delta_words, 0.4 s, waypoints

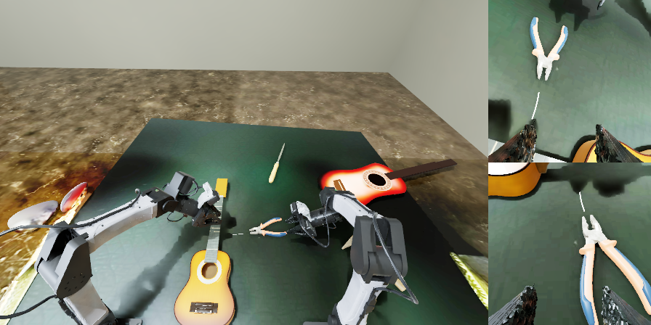R 180 751 394, -83 55 -2, 3 7 100, 45. L -91 687 395, 81 59 -2, 22 -32 -92, 42. Camera 857, 0 71 70, 100 -1 0

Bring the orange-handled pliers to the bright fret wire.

R right 3 down 1 away 1 tipaway 1 ccw 1 tipright 1 open 1 L right 0 close 1
